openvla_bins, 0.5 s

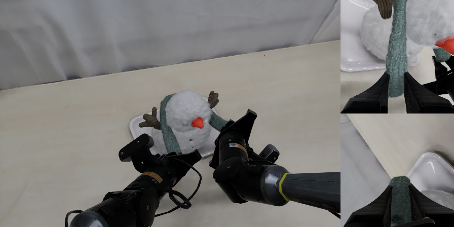R 154 39 658, 17 -36 92, -48 79 39, 20. L 13 108 600, 34 -16 93, 79 -49 -38, 18. Camera 668, 0 -57 -82

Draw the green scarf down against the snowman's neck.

116 153 150 89 77 205 0 130 146 155 160 109 149 0
